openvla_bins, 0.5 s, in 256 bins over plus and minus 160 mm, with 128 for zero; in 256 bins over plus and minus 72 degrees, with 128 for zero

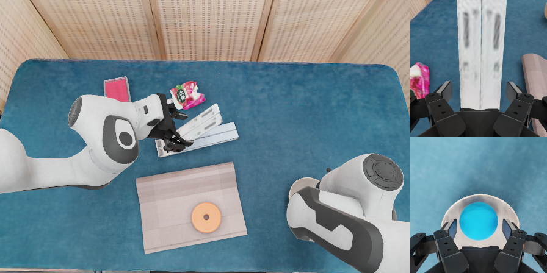R 304 181 793, -1 37 93, -91 38 -16, 67. L -54 -20 838, 68 10 73, 25 90 -36, 76. Camera 866, 1 -37 -93

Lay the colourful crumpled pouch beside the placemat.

94 106 83 129 122 150 179 125 76 121 119 102 133 255
